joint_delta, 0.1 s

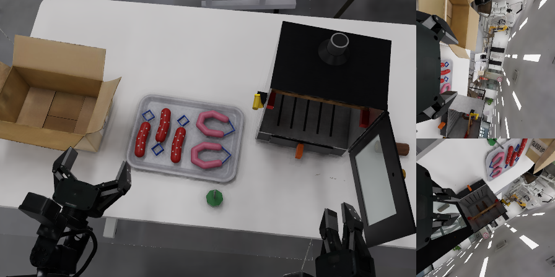R joints 8 -56 56 -126 4 33 -52, 331 -189 173, 98 8 -19, 20 -56 81, 30. L joints 30 1 9 -103 13 -17 -19, 377 261 181, 99 -13 -3, -13 -98 15, 107. Camera 153 21 894, 37 6 -93, 17 -99 0

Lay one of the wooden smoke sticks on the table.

R447563521511554634520501
